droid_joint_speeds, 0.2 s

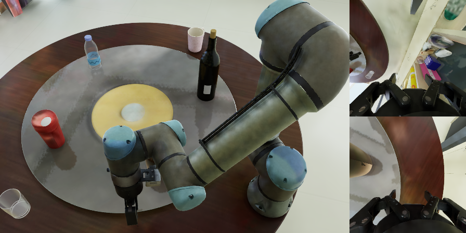R joints -71 -92 -123 -52 98 17, 454 -252 111, -1 16 -99, -5 99 16, 88. L joints -75 -53 -112 -77 81 14, 368 226 428, 49 -1 -87, 0 100 -1, 88. Camera 359 103 980, -5 -63 -77, -100 8 0

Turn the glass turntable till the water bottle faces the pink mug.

[0.00, -0.04, -0.04, 0.08, 0.00, 0.00, 0.46, 0.00, 0.00, 0.00, 0.00, 0.00, 0.00, 0.00]
